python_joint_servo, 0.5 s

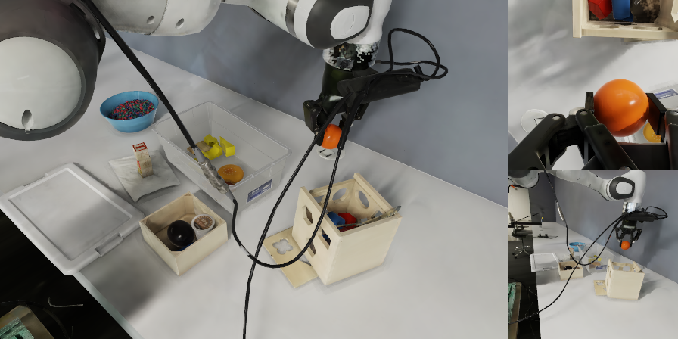R joints 2 21 -15 -86 11 108 -80, 666 -101 216, 2 9 -100, -91 42 2, 52. Camera 89 -397 661, 58 50 -64, 65 -76 -1
arm.servo_j([0.029, 0.367, -0.256, -1.504, 0.186, 1.878, -1.391])
arm.gripper.move(0.052)

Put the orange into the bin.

arm.servo_j([0.135, 0.226, -0.215, -1.756, 0.090, 2.020, -1.347])
arm.gripper.move(0.012)
